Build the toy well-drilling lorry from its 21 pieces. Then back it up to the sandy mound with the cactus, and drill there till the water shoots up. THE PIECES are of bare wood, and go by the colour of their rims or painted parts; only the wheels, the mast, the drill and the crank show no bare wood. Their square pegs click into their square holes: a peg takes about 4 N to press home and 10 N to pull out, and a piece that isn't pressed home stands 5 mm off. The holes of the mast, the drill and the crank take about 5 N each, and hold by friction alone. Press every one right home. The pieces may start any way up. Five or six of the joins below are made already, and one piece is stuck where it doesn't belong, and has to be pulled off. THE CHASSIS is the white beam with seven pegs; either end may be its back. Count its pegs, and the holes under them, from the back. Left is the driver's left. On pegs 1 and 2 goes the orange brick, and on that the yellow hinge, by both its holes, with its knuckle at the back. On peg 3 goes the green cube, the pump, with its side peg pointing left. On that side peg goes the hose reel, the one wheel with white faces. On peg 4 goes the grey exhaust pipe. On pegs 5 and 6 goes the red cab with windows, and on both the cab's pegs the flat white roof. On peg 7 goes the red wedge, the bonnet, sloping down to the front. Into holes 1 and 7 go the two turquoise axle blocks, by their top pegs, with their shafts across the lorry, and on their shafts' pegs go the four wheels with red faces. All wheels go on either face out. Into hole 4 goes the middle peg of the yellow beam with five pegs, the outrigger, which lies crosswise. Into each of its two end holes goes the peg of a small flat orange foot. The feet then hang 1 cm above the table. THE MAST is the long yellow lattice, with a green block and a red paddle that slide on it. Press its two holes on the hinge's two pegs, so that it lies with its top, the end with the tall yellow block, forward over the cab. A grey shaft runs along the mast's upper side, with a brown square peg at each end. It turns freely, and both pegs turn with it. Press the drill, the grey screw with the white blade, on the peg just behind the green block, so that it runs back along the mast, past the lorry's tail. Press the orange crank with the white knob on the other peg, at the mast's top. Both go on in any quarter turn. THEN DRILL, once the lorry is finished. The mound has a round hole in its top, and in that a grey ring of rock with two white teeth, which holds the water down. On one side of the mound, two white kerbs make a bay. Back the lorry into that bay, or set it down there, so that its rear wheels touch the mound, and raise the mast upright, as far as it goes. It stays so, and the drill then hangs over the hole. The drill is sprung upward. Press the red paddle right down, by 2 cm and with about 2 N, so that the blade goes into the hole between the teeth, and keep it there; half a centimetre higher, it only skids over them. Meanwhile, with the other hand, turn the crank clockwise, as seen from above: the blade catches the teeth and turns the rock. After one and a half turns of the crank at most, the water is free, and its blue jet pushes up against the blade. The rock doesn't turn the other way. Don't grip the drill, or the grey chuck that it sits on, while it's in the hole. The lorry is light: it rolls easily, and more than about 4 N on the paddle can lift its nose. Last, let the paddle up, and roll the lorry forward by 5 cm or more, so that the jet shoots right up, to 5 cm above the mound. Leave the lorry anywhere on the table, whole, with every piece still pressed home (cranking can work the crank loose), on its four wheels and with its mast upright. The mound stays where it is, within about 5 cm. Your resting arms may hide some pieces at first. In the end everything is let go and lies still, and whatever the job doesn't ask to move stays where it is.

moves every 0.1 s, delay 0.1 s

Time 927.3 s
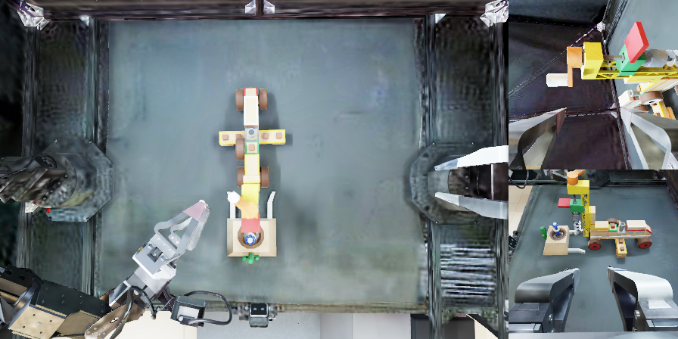C588 R560599248420560503497501400030 L476615237571517568510402515060

R492508497500499496500 L517498483512504491500
R492508497500499496500 L516498499507500494500
R491509497500498496500 L511498511502496496500
R491509497500498496500 L507499515500494497500
R491508498499498496500 L504500517499494498500
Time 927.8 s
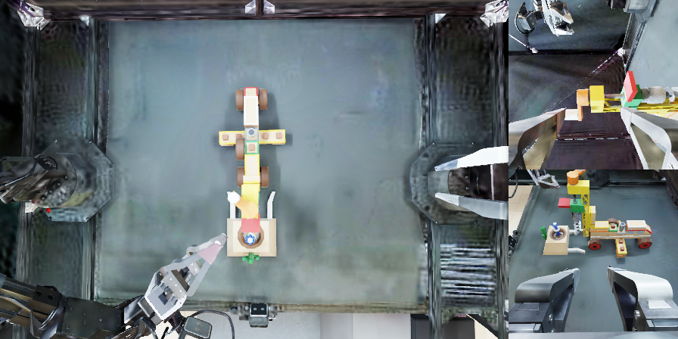C588 R560599248420560503497501400030 L482614225580501560502400499060

R491509497500498496500 L503500517499494499500
R492508499500499496500 L503499518499493499500
R491508497500498496500 L502499518499493498500
R491509497500498496500 L502499519500493498500
R491508497500498496500 L502499518500493498500
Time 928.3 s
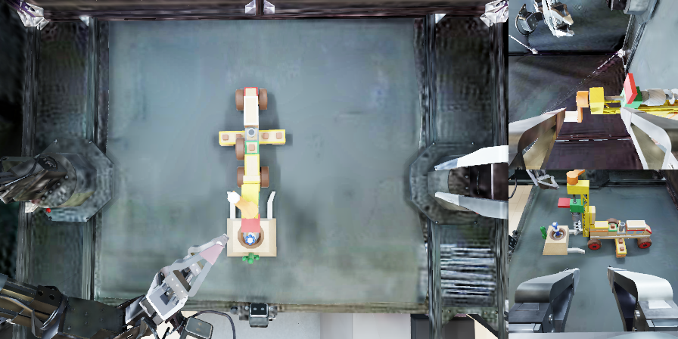C588 R560599249420560503497501400030 L483614225580501560501400500060

R491509497500498496500 L501500519500493499500
R491508497499498496500 L502500519499493499500
R491508497500498496500 L501500518499493499500
R491508497500499496500 L501500518499493499500
R491508497500499496500 L501500518499493499500
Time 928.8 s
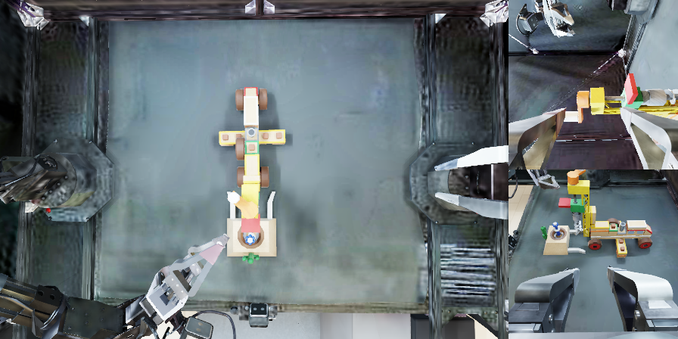C588 R560599249420560503497501400030 L483614225580501560501400499060

R492508497500498496500 L501499519499493499500
R491509497500498496500 L501500518499493499500
R491509498500498496500 L501500518499493499500
R491509497499498496500 L501500518499493499500
R491509498499499496500 L501500518499493499500
